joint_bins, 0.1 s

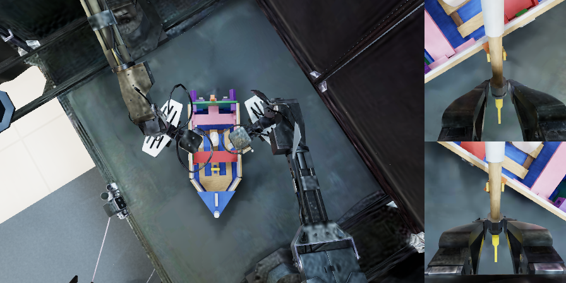R joints -25 27 -11 8 75 -116, 163 -31 91, -14 0 -99, -1 100 0, 20. L joints -10 7 21 6 54 -47, -57 88 96, 6 -15 -99, -85 -53 3, 19. Camera -4 -55 863, 5 8 -100, 85 -52 0

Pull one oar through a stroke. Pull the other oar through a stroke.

128 129 127 128 129 129 148 128 128 128 129 128 127 148
